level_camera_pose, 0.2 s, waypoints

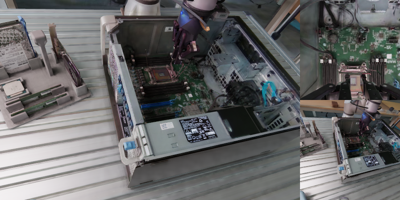R 158 396 462, 0 100 0, 27 0 -96, 21. Camera 497, 15 80 58, 98 -18 0
R540599366500600500527500404021

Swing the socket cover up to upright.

R541599366500600500527500404020
